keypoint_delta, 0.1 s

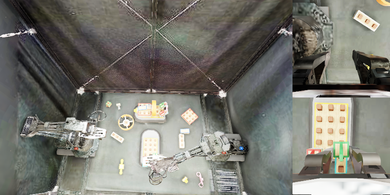R 54 1099 125, 0 94 33, 100 0 -1, 30. L -309 1028 226, 0 100 0, 100 0 -3, 45. Camera 1228, 0 90 44, 100 0 0

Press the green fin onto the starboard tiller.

R501502489527499499467500499 L500500500504500500495500500
